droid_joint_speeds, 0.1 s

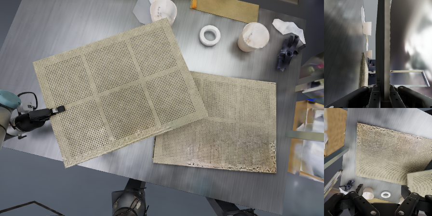R joints 44 -127 110 -95 -71 -41, 372 -228 423, 47 13 -87, -29 96 -2, 88. L joints 126 -41 77 -27 -159 -82, 410 631 129, 53 -85 6, -3 6 100, 10. Camera 435 231 686, 12 -2 -99, 20 -98 4

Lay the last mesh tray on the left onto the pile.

[0.00, 0.00, 0.00, 0.00, 0.00, 0.00, 0.00, -0.56, -0.21, 0.28, -0.12, -0.15, -0.04, 1.00]
